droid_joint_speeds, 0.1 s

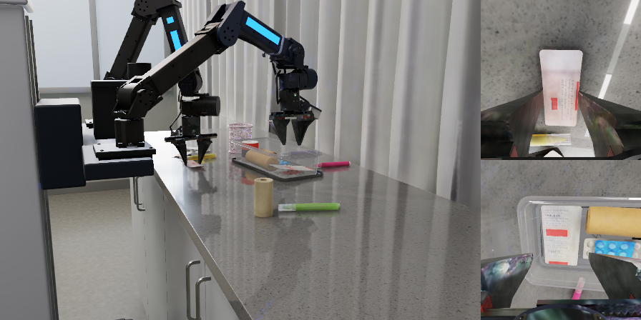R joints 20 148 125 -68 5 11, 463 -99 98, 2 -11 -99, -14 98 -11, 74. L joints -31 118 43 -16 -2 -129, 230 114 14, 1 1 -100, -99 -14 -1, 43. Camera -118 -1252 311, 34 92 -20, 94 -35 0

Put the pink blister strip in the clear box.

[0.00, 0.00, 0.00, 0.00, 0.00, 0.00, 0.12, 0.00, -0.48, 0.03, -0.60, 0.09, -0.01, 0.68]
